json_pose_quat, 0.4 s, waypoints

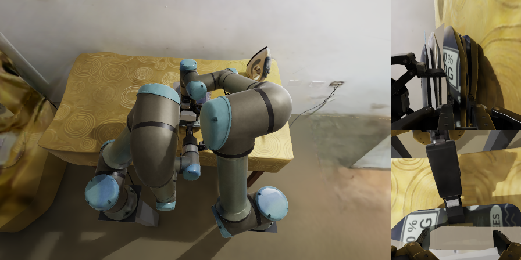R 442 31 61, -26 2 -96, 8 100 -1, 87. L 408 25 46, 95 11 -30, -31 1 -95, 21. Camera -145 -45 974, 49 3 -87, 6 -100 0
{"right": {"position": [0.442, 0.031, 0.061], "rotation": [0.134, -0.041, -0.990, -0.003], "gripper": 0.087}, "left": {"position": [0.408, 0.025, 0.046], "rotation": [0.449, -0.592, 0.549, -0.382], "gripper": 0.021}}

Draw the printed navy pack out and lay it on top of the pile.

{"right": {"position": [0.442, 0.031, 0.060], "rotation": [0.130, -0.042, -0.991, -0.008]}, "left": {"position": [0.390, 0.026, 0.046], "rotation": [0.451, -0.593, 0.546, -0.382], "gripper": 0.000}}
